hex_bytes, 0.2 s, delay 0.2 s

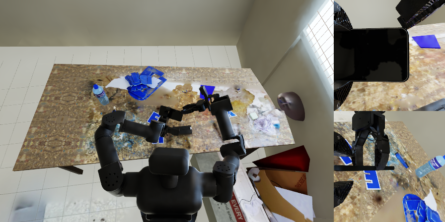R 106 1129 603, -87 49 1, 29 50 81, 42. L 0 1184 609, 29 50 82, -17 87 -47, 79. Camera 1311, -1 88 47, 100 1 0

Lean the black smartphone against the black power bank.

7F7802905800800800A4A7FB7FD800800800800A1C
